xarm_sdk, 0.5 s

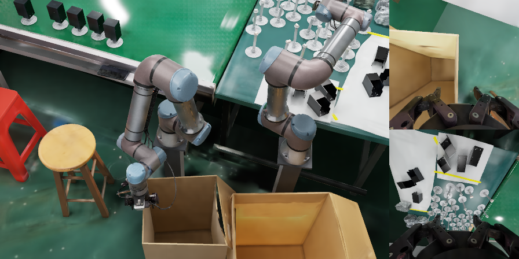R 540 -362 429, 49 -1 -87, 1 100 -1, 88. L -388 363 -36, 0 0 -100, -23 97 0, 88. Camera -1241 -22 1756, 59 10 -80, 17 -99 0
right.set_servo_cartesian([540.5, -361.6, 429.0, -179.5, 29.1, 180.0])
right.set_gripper_position(850)
left.set_servo_cartesian([-388.2, 363.3, -36.1, -179.9, 0.1, -166.8])
left.set_gripper_position(850)

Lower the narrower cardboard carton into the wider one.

right.set_servo_cartesian([540.5, -361.6, 428.8, -179.5, 29.1, 179.9])
left.set_servo_cartesian([-388.2, 363.4, -66.0, -179.9, 0.1, -167.2])
left.set_gripper_position(441)
